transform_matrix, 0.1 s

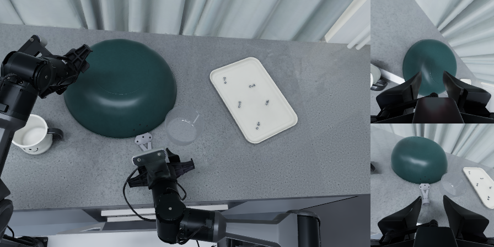R 215 -51 130, 78 6 -62, 24 -95 20, 49. L 413 162 204, 55 -16 -82, 53 -69 49, 50. Camera -4 4 847, 40 -17 -90, -4 -99 16
right matrix: 0.580 0.240 0.779 0.215 0.308 -0.949 0.063 -0.051 0.754 0.203 -0.624 0.130; gripper: 0.049
left matrix: 0.647 0.525 0.553 0.413 0.701 -0.695 -0.160 0.162 0.300 0.491 -0.817 0.204; gripper: 0.050

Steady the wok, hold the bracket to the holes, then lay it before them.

done
